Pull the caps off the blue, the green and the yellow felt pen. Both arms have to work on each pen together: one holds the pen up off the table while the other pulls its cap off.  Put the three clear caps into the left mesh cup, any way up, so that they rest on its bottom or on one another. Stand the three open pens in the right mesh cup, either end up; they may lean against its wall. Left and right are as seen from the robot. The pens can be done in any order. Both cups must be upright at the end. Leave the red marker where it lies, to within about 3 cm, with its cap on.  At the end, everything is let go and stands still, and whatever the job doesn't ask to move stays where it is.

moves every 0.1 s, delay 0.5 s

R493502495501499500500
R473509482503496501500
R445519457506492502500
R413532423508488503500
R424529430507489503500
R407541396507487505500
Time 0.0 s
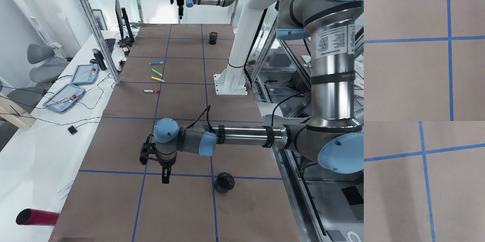C555 R500681714509600498516501599088 L482682303494599490505510599088

R431532416505490505500
R419545376504487507500
R439535400503490506500
R432548355501487508500
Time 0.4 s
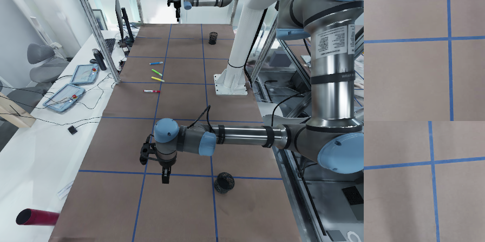C555 R487686703507600503510496599088 L482682303494599490505510599088

R450537384500490507500
R449547341497488509500
R464536375497491507500
R476527405497494505500
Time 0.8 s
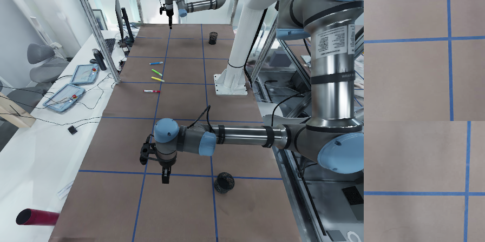C555 R468695680502600508500492600088 L482682303494599490505510599088

R480533376495493506500
R486537349493492507500
R490531369494493506500
R495523400495495504500
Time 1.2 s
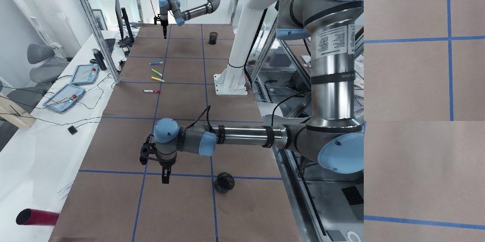C555 R455705648495600508492491599088 L482682303494599490505510599088

R501521402494495504500
R503517418495496503500
R503513436496497502500
R502508456497498502500
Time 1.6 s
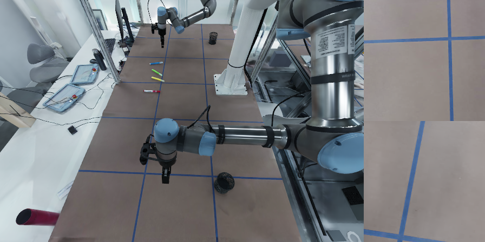C555 R450713619490599504486495599088 L482682303494599490505510599088

R502504475
R501502486
R500501493
R500500496
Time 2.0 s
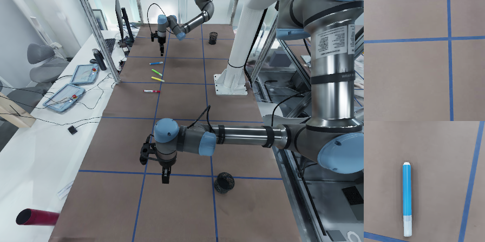C555 R450718597487599499483499598088 L482682303494599490505510599088

R500500497
hold
hold
hold
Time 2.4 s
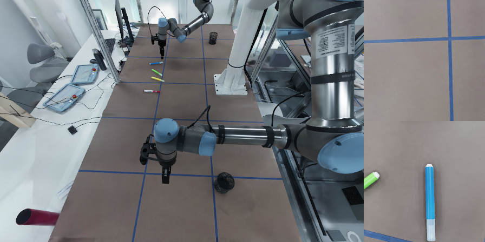C555 R450719592486599498482500598088 L482682303494599490505510599088

hold
hold
R497501501500500502460 L500500505500501500500
R495503500499500504460 L500500511501502501500
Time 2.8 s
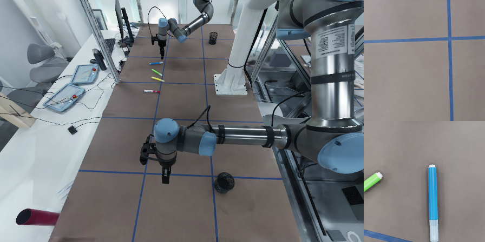C555 R450719591486599497482500598088 L482682303494599490505510599088

R491507500498500509460 L501500516501502501460
R488511500497500513490 L501500520502503502460
R486513499497500517460 L501500522502503502460
R484514499496500519472 L501500523502503502490
R483515498496499520487 L501499523502504502460
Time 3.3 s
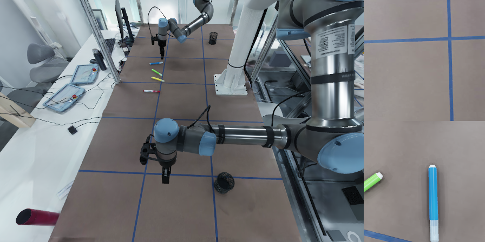C555 R450719591485599497481500598088 L482682303494599490505510599088

R483515498496499520488 L500499523502504502471
R483515498496499519492 L500499523502504502485
R484515499496500518500 L500500524502504502486
R485516499497500514500 L501500524501503502492
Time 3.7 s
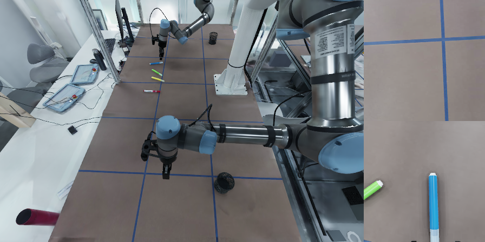C555 R446721590474596495481500598048 L482682308493599492507509599064

R486517499498500510500 L501500524501503502500
R488518499499500506500 L501500524501503502500
R489518499 L501499523502503502500
R491515498 L501499523502504502500
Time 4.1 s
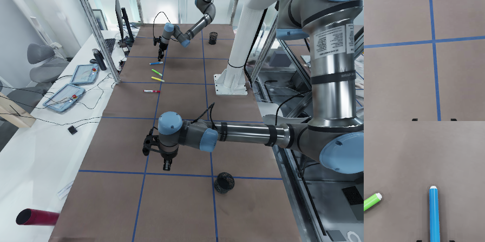C555 R442725589459591492480500598036 L482682313491599494510507599036

R494513499 L501499523502504502500
R496510500 L501500523502504502500
R498508500 L501500523502504502500
R499505500500500500464 L500500524502504502500
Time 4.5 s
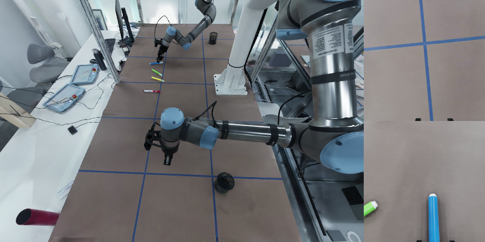C555 R439729589451587490480500598036 L482682319489599495513506599034

R500504500500500500464 L500500524502503503500
R500502500500500500464 L501499524502503503500
L501499524502503502500
R500501500500500500473 L501499523501503502500
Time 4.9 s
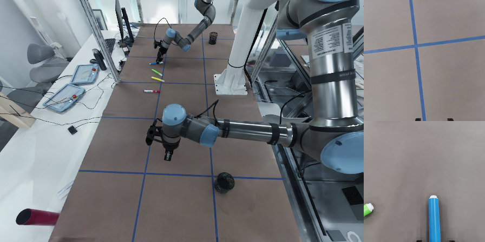C555 R437732589451586490480500598036 L483682324488599497516505599034

R500501500500500500487 L501499523501504502500
R500501500500500500487 L501500523501504502500
R500501500500500500487 L501500523502504502500
R501495499500501499490 L501496523502504502500
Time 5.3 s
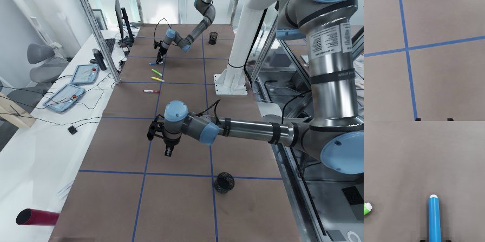C555 R437732589451586490480500598014 L483682330485599499518504598034

R502489498 L500492524502504502500
R506475491499505497490 L501483533502505503500
R510462486498507495490 L501476543503506504500
R516448477496513492490 L502466557504508505500
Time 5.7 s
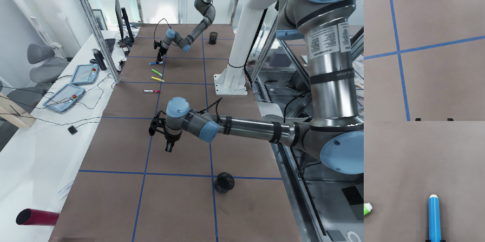C555 R437732589451586490480500598014 L483682335484599500521503598034

R522438468495517490490 L503459568505510506500
R527431460494521487490 L503453576506511507500
R522445468495517490490 L503462560505509505500
R523441463495518489490 L503460563505510505500
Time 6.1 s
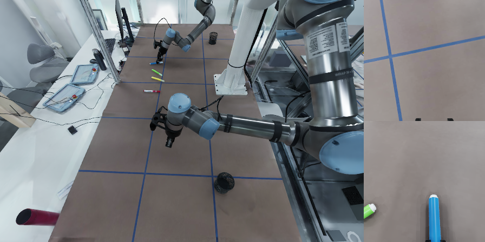C555 R438729587452587490482501598014 L483679342482598503525502597034

R525439461495519488490 L503459566505510506500
R528433456494521487490 L503454573505511506500
R530428452493523486490 L504450579506512507500
R524443463494519489490 L503461562504509505500
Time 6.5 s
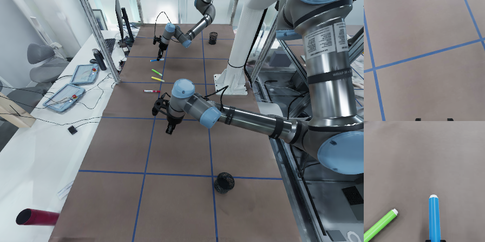C555 R443715579458591493496506600014 L484670357478597508533499595034

R525441462494519489490 L503460564505510506500
R526439460494520488490 L503459566505510506500
R529433456494522487490 L503454573505511507500
R531428451493524485490 L504450579506512507500
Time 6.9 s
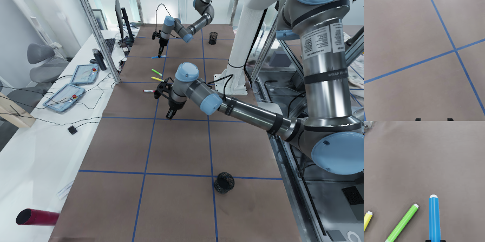C555 R449701569467594495513510599014 L484660373474596514541497591034

R524443462495519489490 L503461562504509505500
R525441461494519488490 L504460564505510505500
R526439460494520488490 L504459566505510506500
R528433455494521487490 L504454573505511506500
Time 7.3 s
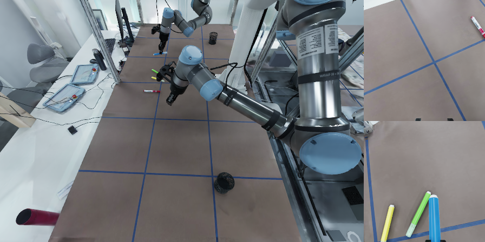C555 R455687559475597495530513595014 L485650389471593521548496587034

R531428451493523486490 L504450579506512507500
R524443462495518489490 L504461562505509505500
R525441461494519488490 L504460563505510506500
R526439459494520488490 L504458565505510506500
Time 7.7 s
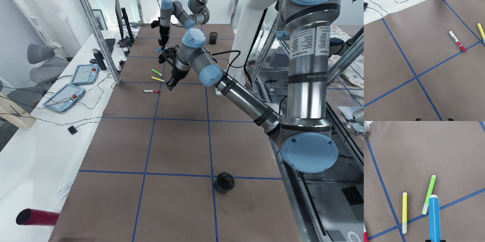C555 R462672549485599493547513587014 L486640405469591527556495583034

R528433455493522487490 L504454572505511506500
R531427451493524486490 L504450579506512507500
R524442462495519489490 L504461562504509505500
R525441460495519488490 L504459564505510506500
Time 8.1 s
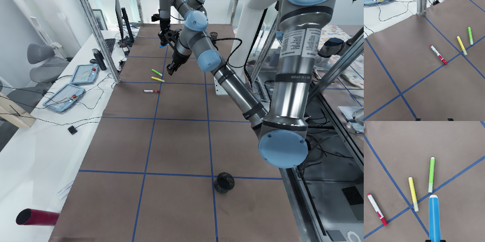C555 R468657538494599490563511577014 L487629422467588534563494577034

R523444463495518489490 L504462560504509505500
R523444462495518489490 L504461561504510506500
R520451467495516490490 L503466553504508505500
R517459473496513492490 L503472544503507504500
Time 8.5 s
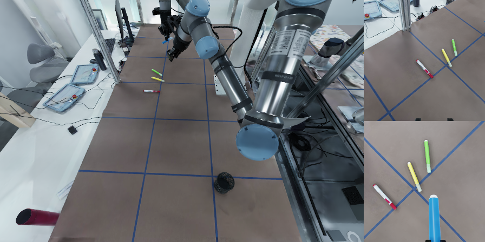C555 R475642527502599485576508564014 L487619439466585541570494571034

R511472482497509494490 L502481530502504503500
R507483490498506497490 L501489518501503501500
R503490495499503498490 L501494510
R501495498 L500497505
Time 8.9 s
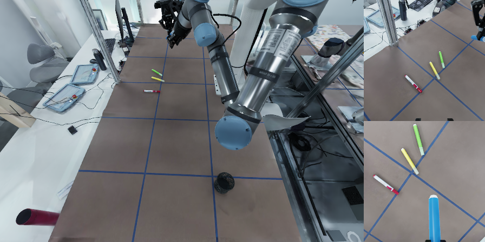C555 R480629518509598480585503552014 L488610453465582546576495565034

R500497500 L500499503
R500498500
hold
hold
